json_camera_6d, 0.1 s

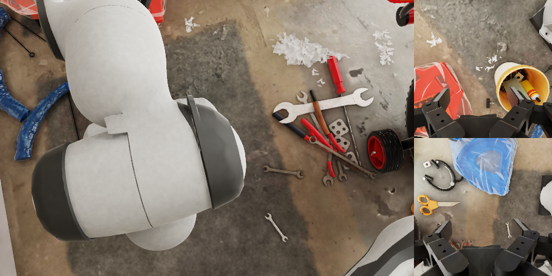R 367 250 712, -1 27 96, -92 39 -11, 85. L -178 -278 926, 0 25 97, -29 92 -24, 85. Camera 1072, 0 -25 -97
{"right": {"position": [0.367, 0.250, 0.712], "rotation": [0.402, 0.883, -0.244, -0.916, 0.386, -0.114], "gripper": 0.085}, "left": {"position": [-0.178, -0.278, 0.926], "rotation": [0.956, 0.283, -0.076, -0.293, 0.925, -0.242], "gripper": 0.085}}

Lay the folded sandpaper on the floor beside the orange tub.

{"right": {"position": [0.367, 0.250, 0.712], "rotation": [0.402, 0.883, -0.244, -0.916, 0.386, -0.114], "gripper": 0.085}, "left": {"position": [-0.250, -0.241, 0.941], "rotation": [0.990, 0.129, -0.062, -0.141, 0.958, -0.249], "gripper": 0.085}}
